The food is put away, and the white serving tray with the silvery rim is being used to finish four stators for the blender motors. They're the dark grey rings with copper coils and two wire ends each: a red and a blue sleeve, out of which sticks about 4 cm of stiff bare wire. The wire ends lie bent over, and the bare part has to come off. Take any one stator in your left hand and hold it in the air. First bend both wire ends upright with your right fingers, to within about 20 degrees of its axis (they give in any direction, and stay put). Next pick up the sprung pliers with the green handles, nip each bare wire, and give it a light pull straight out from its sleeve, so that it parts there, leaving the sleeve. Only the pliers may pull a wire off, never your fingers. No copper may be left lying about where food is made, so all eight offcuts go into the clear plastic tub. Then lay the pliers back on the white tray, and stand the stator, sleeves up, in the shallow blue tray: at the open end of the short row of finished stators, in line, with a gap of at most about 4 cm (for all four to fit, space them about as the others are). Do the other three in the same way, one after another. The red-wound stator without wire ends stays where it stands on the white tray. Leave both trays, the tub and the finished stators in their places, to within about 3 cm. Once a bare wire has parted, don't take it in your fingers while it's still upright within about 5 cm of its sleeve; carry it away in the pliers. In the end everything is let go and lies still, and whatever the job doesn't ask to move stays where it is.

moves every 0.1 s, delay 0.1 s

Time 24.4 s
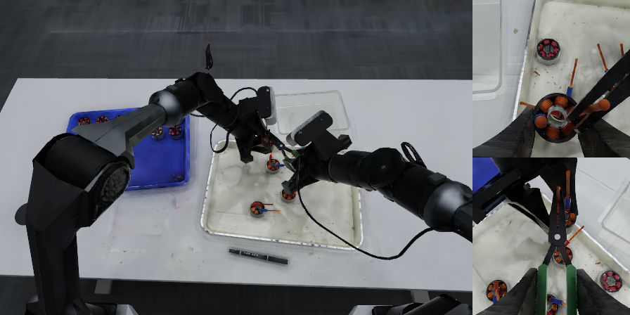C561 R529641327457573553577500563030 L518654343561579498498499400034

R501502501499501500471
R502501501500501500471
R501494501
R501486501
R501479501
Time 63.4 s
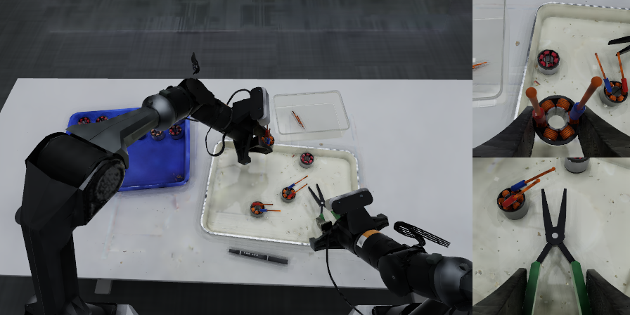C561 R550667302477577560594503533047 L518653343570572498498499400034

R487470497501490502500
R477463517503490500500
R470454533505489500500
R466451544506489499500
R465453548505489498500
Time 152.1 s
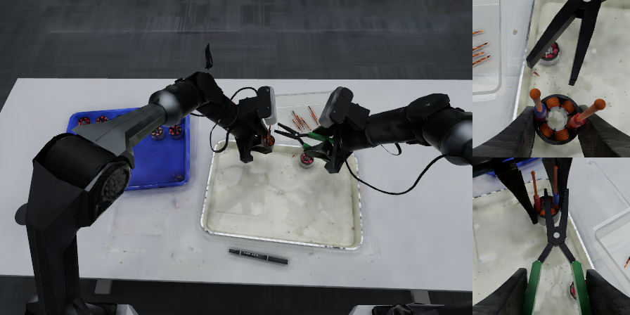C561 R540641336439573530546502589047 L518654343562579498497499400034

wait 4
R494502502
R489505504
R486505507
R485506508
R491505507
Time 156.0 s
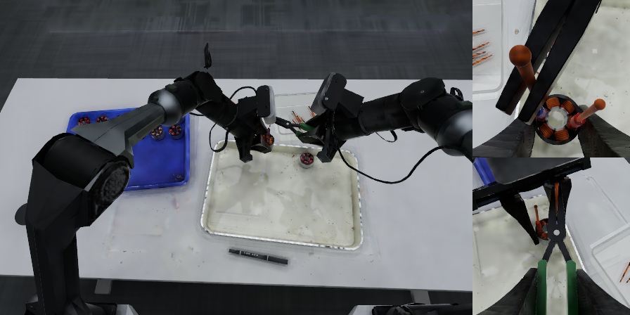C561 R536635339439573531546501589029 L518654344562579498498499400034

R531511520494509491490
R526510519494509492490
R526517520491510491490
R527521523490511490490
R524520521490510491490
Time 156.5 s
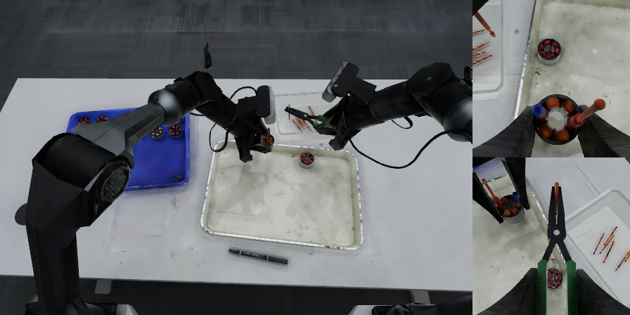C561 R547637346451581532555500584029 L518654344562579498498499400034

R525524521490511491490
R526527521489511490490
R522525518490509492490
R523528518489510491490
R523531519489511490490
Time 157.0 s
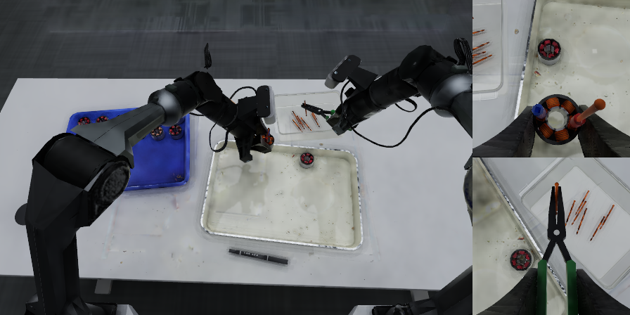C561 R557645354466590527566502575029 L518654344562579498498499400034

R519527516490510491490
R518532514490510490490
R516536514489510489490
R511530510491508492490
R506527505494505494490
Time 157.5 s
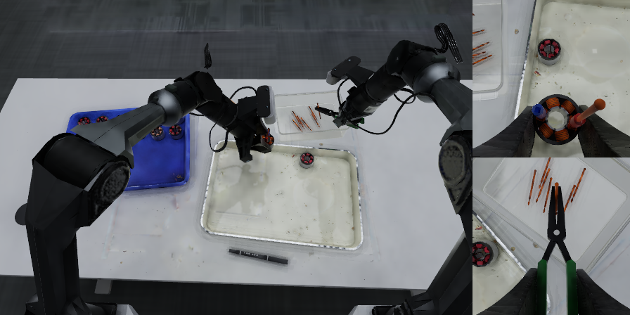C561 R566655361482597519577502564029 L518654344562579498498499400034

R501524502496501496490
R499517502498500498515
R498512502499499499515
R498507503500499499513
R497506503
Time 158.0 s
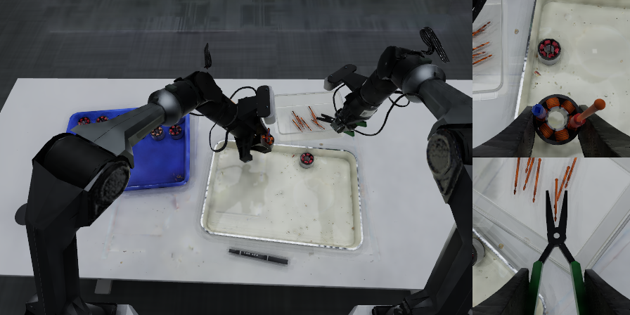C561 R567661361486598513579503561044 L518654344562579498498499400034

R497506503
R498506502
R498505502
R496498497
R494491491502500500500
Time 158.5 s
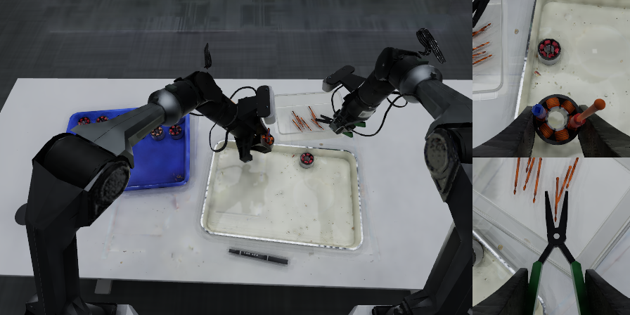C561 R567662361486598513579503562046 L518654344562579498498499400034

R489488478505501502500
R484485468508502504500
R482485466510502506500
R478485466511503507500
R477486466512503506500
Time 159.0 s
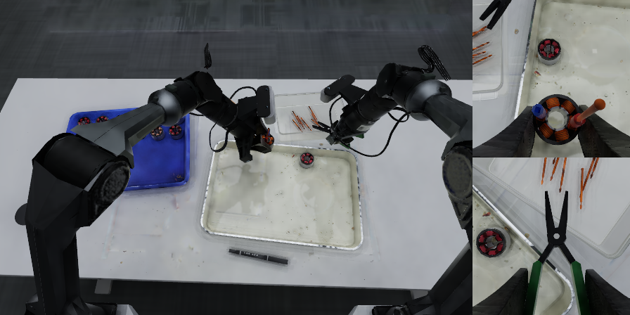C561 R562659351484597520580501560046 L518654344562579498498499400034

R476486465513503506500
R483490475510502504500
R482488477510502505500
R479486475510503505500
R475483470512503506500
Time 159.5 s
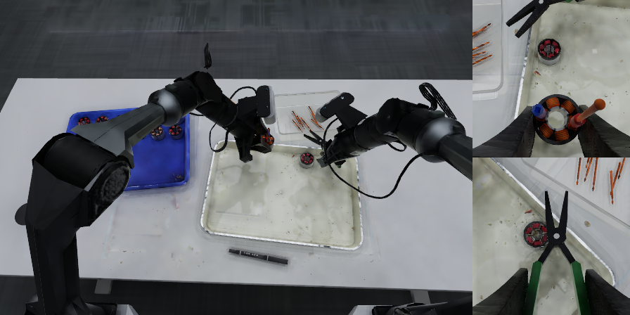C561 R554655338479592534582497558046 L518654344562579498498499400034

R481487478509503505500
R480486480509503507500
R476483479510504508500
R472481476512504509500
R479485482509504507500
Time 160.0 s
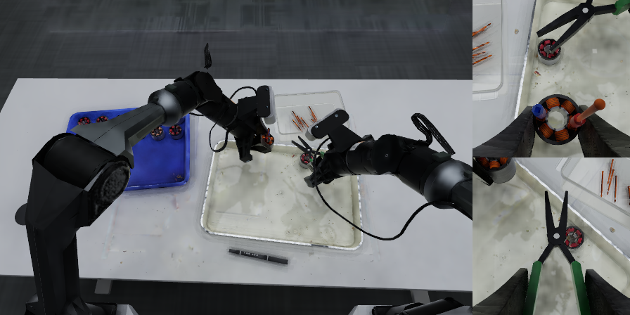C561 R544649328474585546583496556046 L518654344562579498498499400034

R483486486509502507500
R484486488508501507500
R485487489508500507500
R486488490506501507500
R489489492505501506500
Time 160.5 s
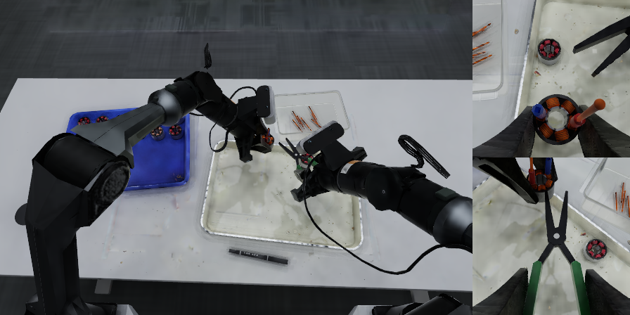C561 R536644323467577555584497555046 L518654344562579498498499400034

R492492494504501505500
R491490497504500504500
R488487498504499504500
R491489499503500504500
R495491501503500502500
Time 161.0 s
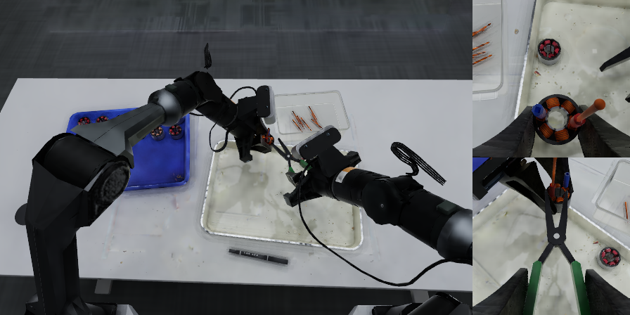C561 R532642320463573557584500554046 L518654344562579498498499400034

R498492503503500501500
R499493503
R500493502
R500494502
R500495502
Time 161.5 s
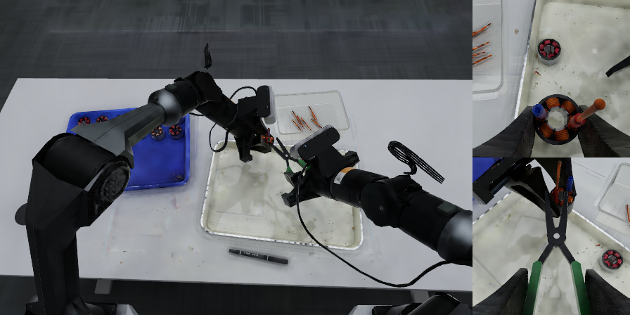C561 R531641320462572558584500555046 L518654344562579498498499400034

R500497502
R500498501
hold
hold
hold
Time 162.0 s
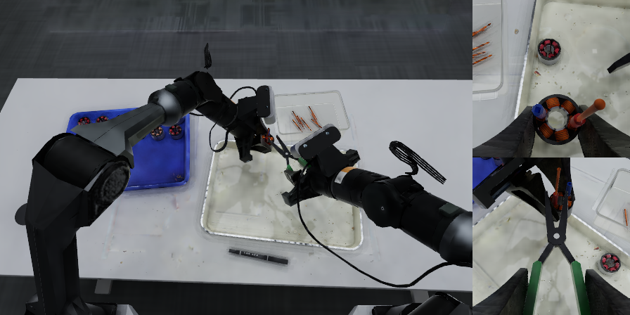C561 R531640321462571559584499555046 L518654344562579498498499400034

hold
R495499506
R491499512
R489500516499501501500
R489503515
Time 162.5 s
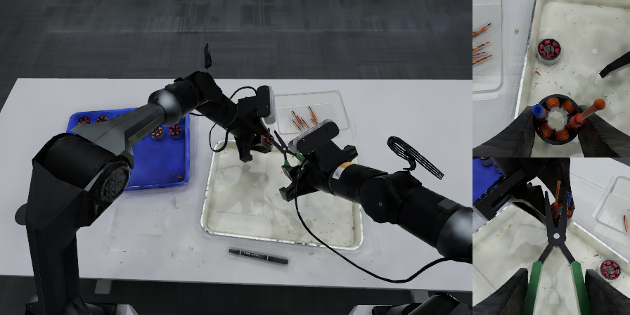C561 R529638323461570560584500554046 L518654344562579498498499400034

R493505509
R496506504
R498506500498500499460
R499506499498500499460
R499506499498500499467
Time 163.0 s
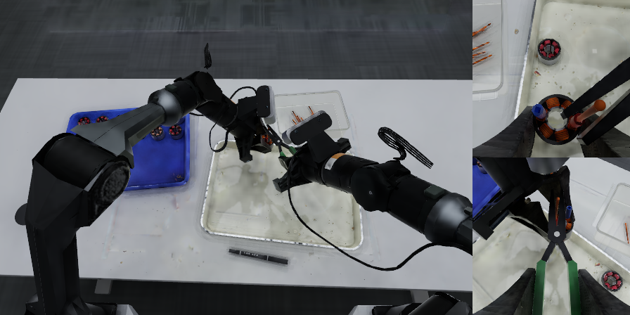C561 R527638326461570560584500554032 L518654344562579498498499400034

R500506500498499499470
R500506499498499499470
R500506499499499499470
R501497498
R501489498
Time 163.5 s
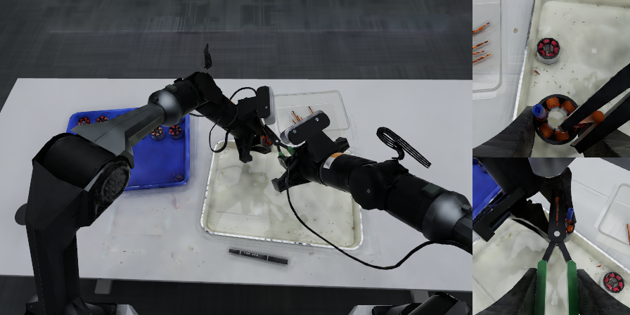C561 R526638327461570560584500555030 L518654344562579498498499400034

R501483498
R502477498
R502480498
R501483500
R500488500
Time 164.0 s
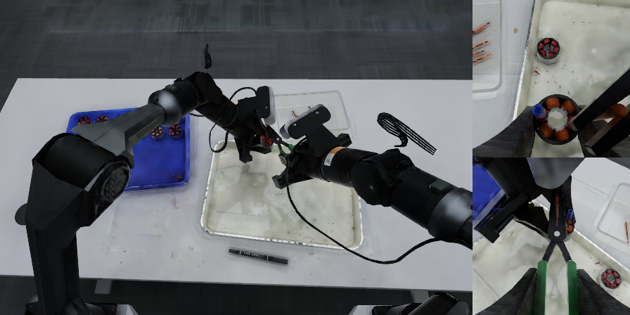C561 R527634326462572558584500555030 L518654344562579498498499400034

R501492499
R501493499
R501493499
R501494500
R500497500
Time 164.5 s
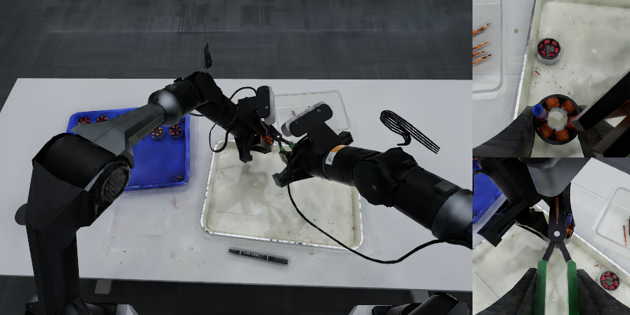C561 R527633326462572558584500555030 L518654344562579498498499400034

hold
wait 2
R506501500500501499490
R511503501
R521507510497503496490 L491500502500497500490
R529513519493504492490 L481500504500495500490
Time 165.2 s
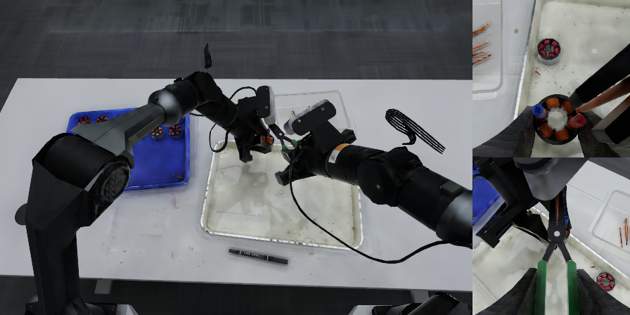C561 R529631327462571560584499554030 L518654344562579498498499400034

R527514520491504492490 L479501504500494500490
R526517524489503492490 L474501507500492500490
R526519526487502492490 L473501507501491500490
R527520529486501493490 L471502507501490500490
R527523529485501493490 L471502508501490500490
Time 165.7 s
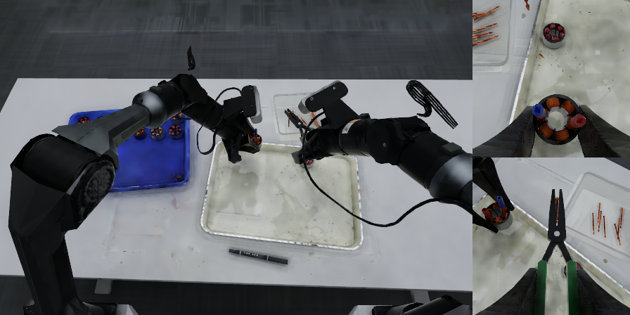C561 R540635337473581553586497550030 L510654344561579502506498400034

R527526528485501494490 L471502508501490500490
R527527527485501494490 L471501508501490500490
R527530525485501494490 L470501507501489500490
R527531524485501493490 L470502507501489500490
R527533524485501493490 L470502507500489500490
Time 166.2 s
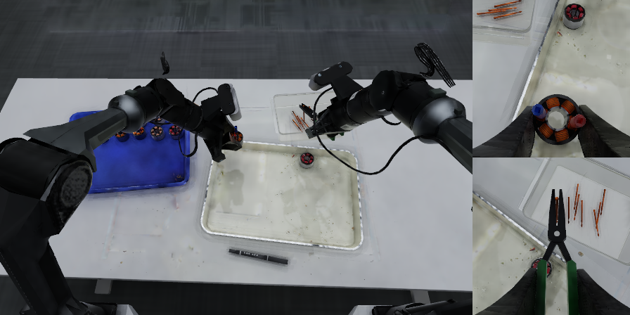C561 R550643349480590538588499548030 L499654347561579510519498402034

R526536522484501493490 L469502507500489500490
R525539519484501494490 L467502507500489500490
R521536514486501494490 L470502506501490500490
R515532507490501496490 L467503507501489501490
R510528503494501498490 L463503507501487501490
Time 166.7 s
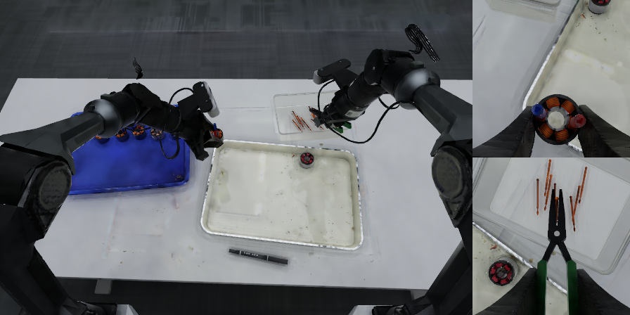C561 R559655358487597521588501548030 L487654349559579519533498406034

R506520500496501499514 L458503508501486501490
R504514500498501499514 L456503509501485500490
R500502493500501499512 L456503509500485500490
R497495487 L456503508500485500490
R492492474504502500500 L461503507500487501490
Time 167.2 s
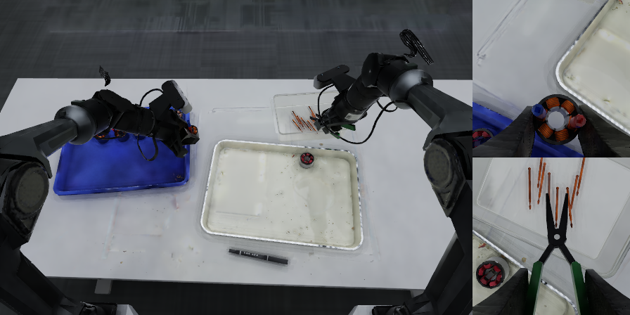C561 R560659358489598518588501547045 L471654353554579530550499413034

R487491466509503500500 L465503505501488501490
R483492462512503500500 L469502504501489500490
R488495474509502500500 L478502502500493500490
R488500474509502501500 L479502503500493500490
R487505470511503502500 L477503503500492501490
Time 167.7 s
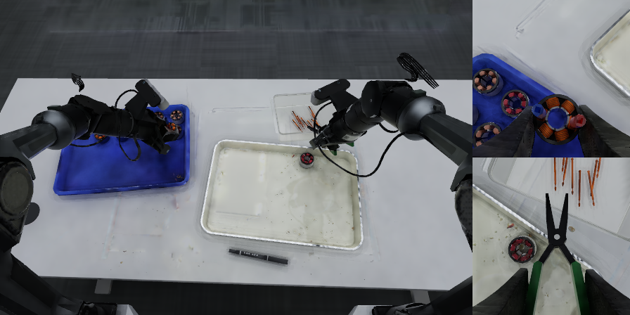C561 R555655345489595529589497545046 L459654355549578538562499422034

R485509463513504503500 L473503503500491501490
R488507473510502503500 L478503502500493501490
R488511475510502504500 L477503503500492500490
R487516474512501505500 L476503503500491500490
R485521468513502507500 L472503503500490500490
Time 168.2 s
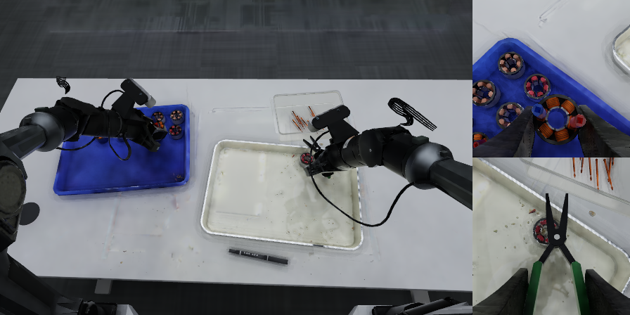C561 R551656334488591541591494542046 L452655357545579542568500427034

R489516476510501506500 L478503502500493501490
R489518478510501507500 L476503502500492501490
R488521478511500509500 L474503502500492500490
R487526474511500511500 L471503502500490500490
R487531476510498511500 L465503504500488500490
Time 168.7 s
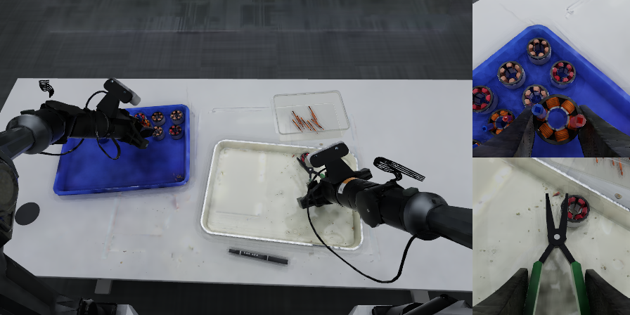C561 R546665322481581555592495539046 L442655359540578548576500436034

R488537478508497509500 L461505505500487500490
R492526486506498506500 L470504503500490500490
R495519492503498504500 L469505503500489500490
R498517496 L466507504499488500490
R500515495 L459508504499486500490
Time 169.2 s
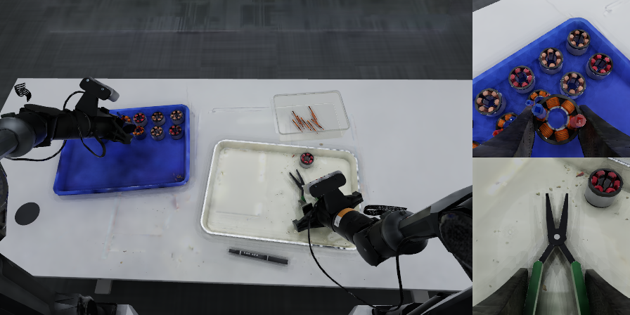C561 R543675317472573562591499541046 L430654361534577554585500447034

R501510494 L455508506499485500490
R501506494499500500522 L454506507500484500490
R502505494499500499522 L455504508501484500490
R502505494498500499511 L456506508501484500490
R503506493 L456507507500484499490
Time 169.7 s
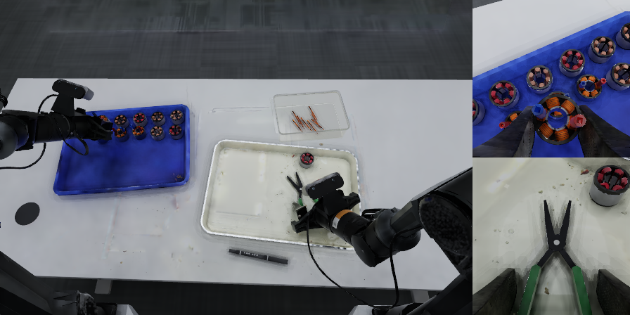C561 R542677317471572563591500542066 L414656364523577560593501463034

R503497492 L460510506500485499490
R504487491 L463512505499486499490
R505475488501500500500 L470515504499488500490
R507471486502500501500 L476515503499490500490
R507475486 L482513502499492500490
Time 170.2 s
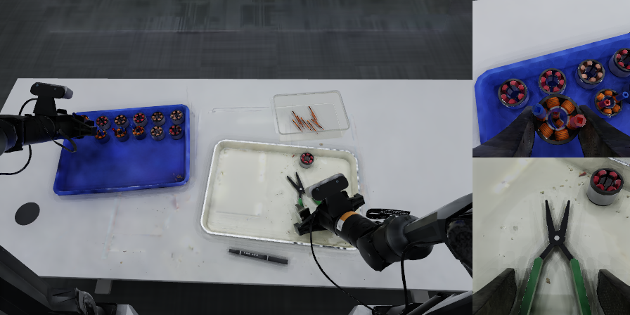C561 R543672315471572563591500542067 L401659366513577563598500480034

R506479488 L485512501499494500490
R505482489500500500500 L487512501499495501490
R505485490 L488512500499495501490
R504490492500500500500 L490510500499496501490
R503495495 L492510499499496501490
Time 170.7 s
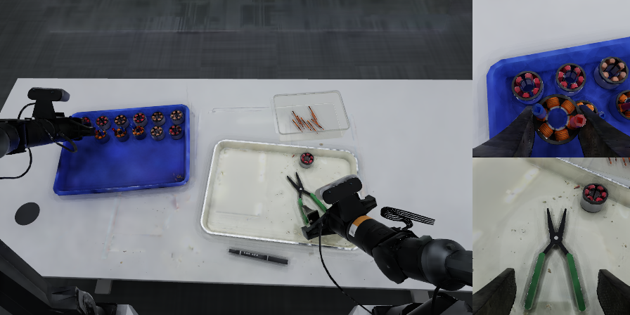C561 R545664311470570565591500542067 L397663367509577563599499487034

R502498497 L493511499498497501490
R501499498 L493513499498497501490
R500499498 L495514499498497500490
R500499498 L496513499
L497511499
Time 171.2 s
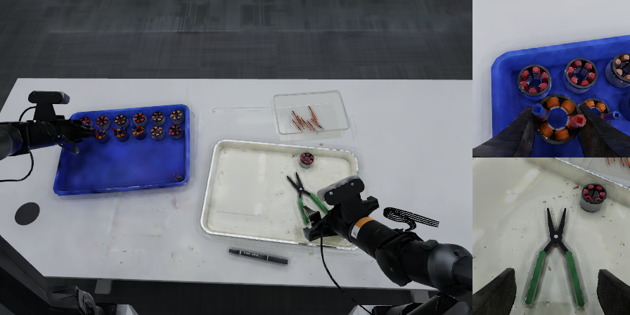C561 R545663310470570565591500542067 L396666367507578562600499491034

L498508499
L498506498
L499505498
L499505498
L499505498
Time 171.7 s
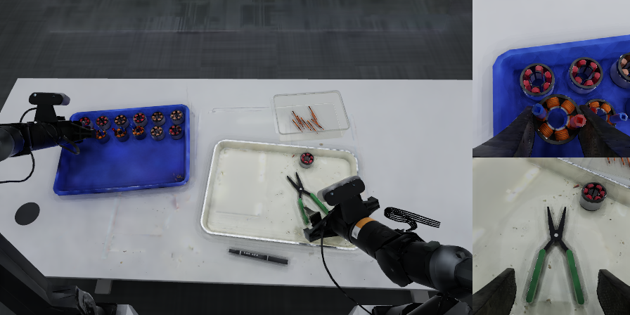C561 R545663310470570564591500542067 L395667367506578563600499492034

L499505498
L500504498
L500502498
L500501498
hold
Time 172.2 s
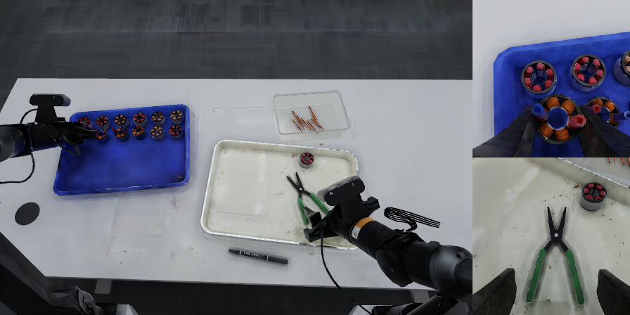C561 R545663310470570564591500542067 L395668367505578562600500492034

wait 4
L499506502
L498513503
L498518503
L498519503499500501490
L498516503
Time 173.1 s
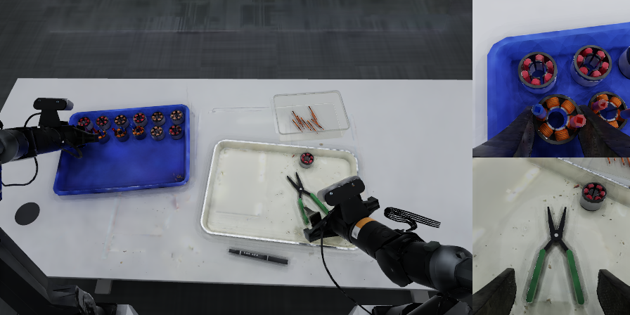C561 R545663310470570564591500542067 L395672367506579561600499492034

L499513502
L499506503
L500502503
L501500503501500500514
L501500503501500500510
